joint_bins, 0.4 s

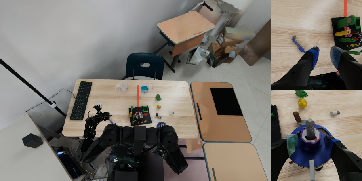R joints -41 24 -25 88 38 -29 39, 160 -204 101, 92 -19 -35, -20 -98 3, 42. L joints 43 -46 -33 118 -78 -2 54, 219 242 209, 56 -34 -75, -1 -91 41, 19. Camera -172 31 1268, 50 0 -87, 3 -100 2

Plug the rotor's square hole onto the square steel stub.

102 142 126 143 123 128 133 119 128 128 128 128 128 128 128 53
